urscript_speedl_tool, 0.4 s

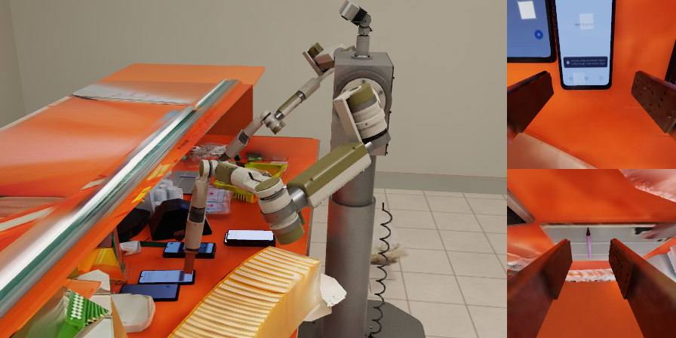R -150 805 2269, -66 75 9, -12 0 -99, 39. L -190 831 1475, -18 98 0, -2 0 100, 84. Camera 884, 0 34 94, 100 0 0

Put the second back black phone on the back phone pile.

speedl(in_tool([0.000, 0.000, 0.000, 0.00, 0.00, 0.00]), a=5) # right
rq_move(136) # right
speedl(in_tool([-0.003, -0.011, 0.044, 0.01, 0.01, -0.03]), a=5) # left
rq_move(0) # left
